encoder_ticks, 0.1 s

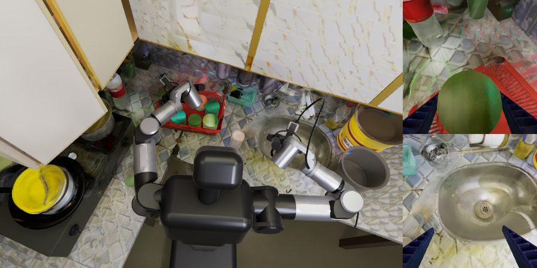R joints -3 -92 -24 -145 -65 90 -12, 358 -373 207, 63 -27 -73, -39 -92 0, 103. L joints -97 36 -72 -54 47 92 -2, 614 251 179, 48 58 -66, 77 -64 0, 88. Camera -193 20 1269, 47 1 -88, 5 -100 1
2011,1004,1778,394,1303,3068,1910,103,941,2454,1225,1433,2584,3096,2022,88

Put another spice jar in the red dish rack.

2011,1004,1778,394,1303,3068,1910,103,959,2447,1218,1431,2577,3083,2010,47
